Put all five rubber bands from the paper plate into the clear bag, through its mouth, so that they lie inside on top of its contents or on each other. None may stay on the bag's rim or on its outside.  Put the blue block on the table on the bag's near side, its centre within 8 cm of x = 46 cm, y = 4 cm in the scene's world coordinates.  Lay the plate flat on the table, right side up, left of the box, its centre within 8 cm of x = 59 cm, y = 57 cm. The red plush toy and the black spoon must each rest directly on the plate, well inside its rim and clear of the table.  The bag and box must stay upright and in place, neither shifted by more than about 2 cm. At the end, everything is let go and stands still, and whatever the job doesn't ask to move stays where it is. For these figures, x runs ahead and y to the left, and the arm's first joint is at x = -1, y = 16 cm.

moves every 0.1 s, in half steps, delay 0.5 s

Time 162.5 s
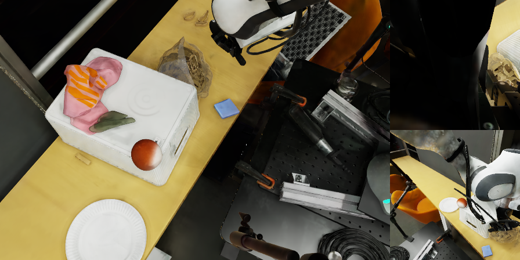C566 R525664378504600501413504451015e586531303

R397526399503506488490e455532518
R397522392502506490490e456532520
R398518387501508494490e457532523
R399510383501510496490e461532525
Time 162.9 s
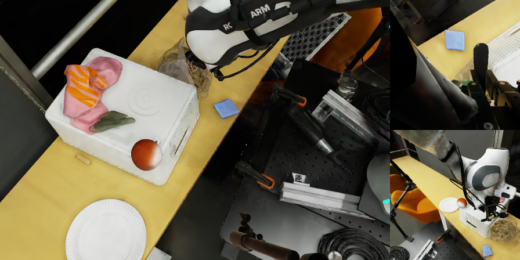C566 R511667366509600503413509451015e582534303

R402502379500510500490e465530526
R404492380500512502490e468530529
R407482383497512503490e470528530
R413474390495514505490e474526531
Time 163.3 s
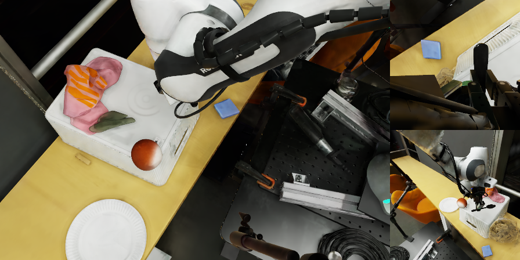C566 R497669351513599505413514452015e577537305

R418468398494514507490e476524531
R425462410494516507490e478522530
R435462418494514507490e481520528
R445464431492514506490e483518527
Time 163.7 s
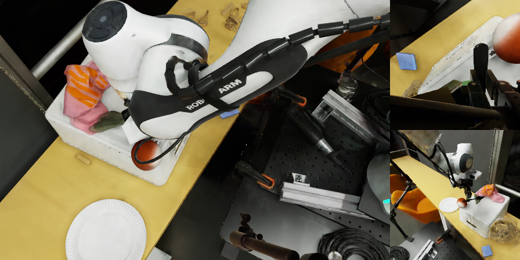C566 R479668329510599506411512457015e573540308

R454470444492512506490e486518523
R467478457493510502490e487516519
R480492471494506501490e488514516
R492504482495504497490e487514511
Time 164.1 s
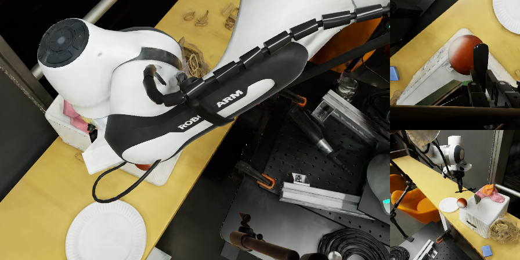C566 R466660313504600504407506463015e571542311

R498514489
R504518493497500495490
R504518493
R506518493
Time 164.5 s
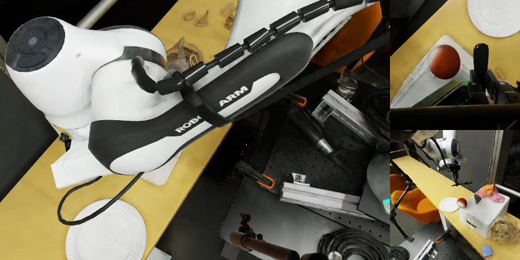C566 R459652304499600502405499469015e571543314

R504516493
R503514495
R503510497
R500504498
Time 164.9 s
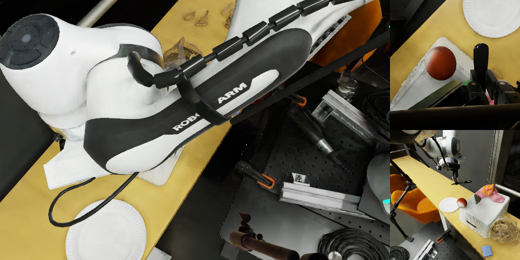C566 R457651304498600501404499470015e570543314

hold
hold
hold
hold
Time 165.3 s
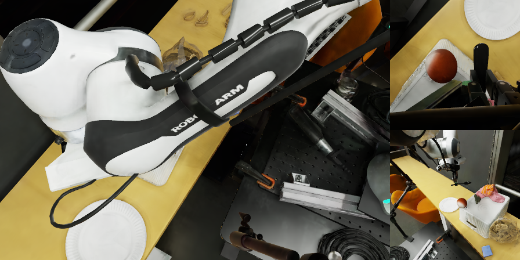C566 R458653303500600500405500470015e570544315

hold
hold
R499526485
R494552472
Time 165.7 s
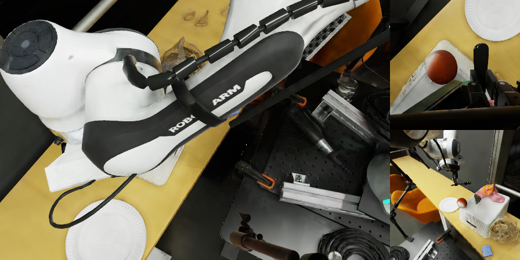C566 R458654303500600500405500470015e569544315

R494550472
R487566462
R480572456
R475582451
R477568459
R475570461
R472574462
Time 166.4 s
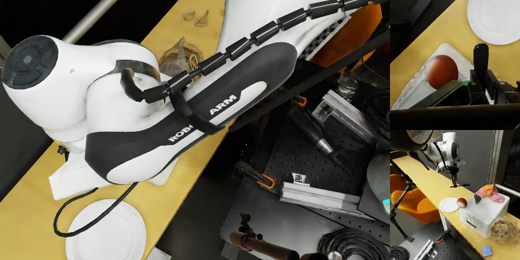C566 R459658300502600500405502469015e567546315

R471580460
R473568467
R472572462
R470574462
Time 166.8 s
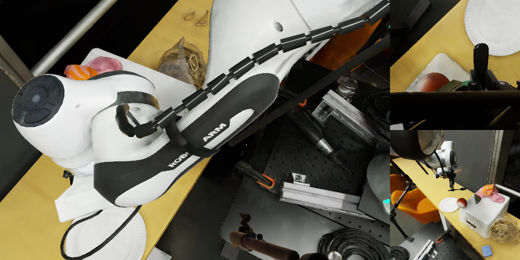C566 R458669293503600499405502469015e562551314

R469582458
R474568465
R472574462
R470576462
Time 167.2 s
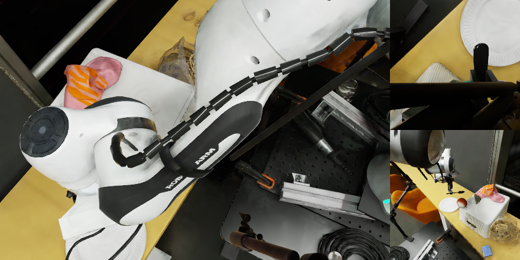C566 R457679288503600499405502469015e558557312

R469584458503502505490
R472570464503502505490
R470574462502502507490
R469576459502502507490
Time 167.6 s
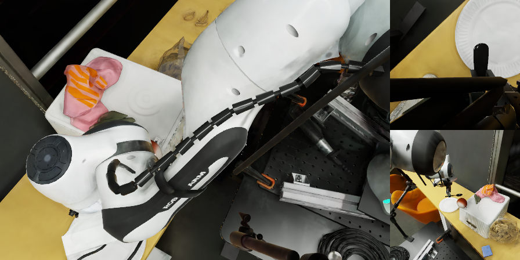C566 R455688282503600499405502469015e554563310

R470584456502502507490
R472570464502500507490
R470576462502500507490
R468578461502502507490
